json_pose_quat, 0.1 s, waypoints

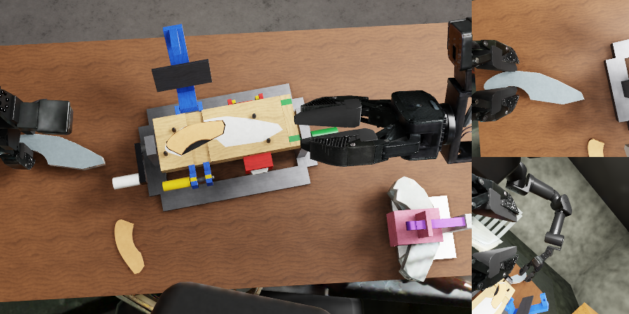R 330 -93 577, 0 100 1, 70 1 -71, 48. L 413 350 267, 0 -1 -100, -100 8 0, 28. Camera 163 0 1266, 20 -1 -98, -6 -100 0
{"right": {"position": [0.330, -0.093, 0.577], "rotation": [0.656, -0.652, -0.269, -0.269], "gripper": 0.048}, "left": {"position": [0.413, 0.350, 0.267], "rotation": [0.003, 0.677, -0.736, 0.002], "gripper": 0.028}}

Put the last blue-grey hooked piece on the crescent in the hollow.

{"right": {"position": [0.330, -0.092, 0.577], "rotation": [0.654, -0.652, -0.269, -0.272], "gripper": 0.050}, "left": {"position": [0.414, 0.331, 0.296], "rotation": [0.000, 0.676, -0.737, 0.001], "gripper": 0.017}}
